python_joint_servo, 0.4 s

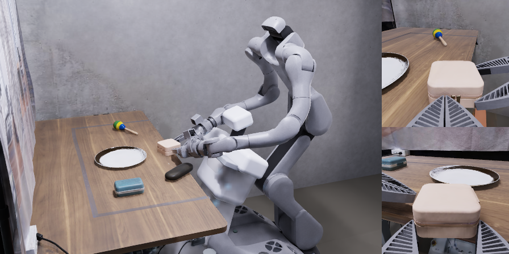R joints -87 -7 0 -116 0 -8 14, 478 -154 15, 90 28 -34, 30 -95 1, 91. L joints 38 26 28 -82 -11 5 -52, 518 -66 36, 27 -89 -37, -96 -29 0, 0. Camera 1062 1688 834, -32 -88 -34, -94 34 0
right.servo_j([-1.520, -0.119, -0.006, -2.026, 0.004, -0.137, 0.241])
right.gripper.move(0.091)
left.servo_j([0.665, 0.459, 0.481, -1.438, -0.200, 0.095, -0.908])
left.gripper.move(0.000)

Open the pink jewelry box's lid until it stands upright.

right.gripper.move(0.081)
left.servo_j([0.656, 0.445, 0.490, -1.432, -0.194, 0.106, -0.902])
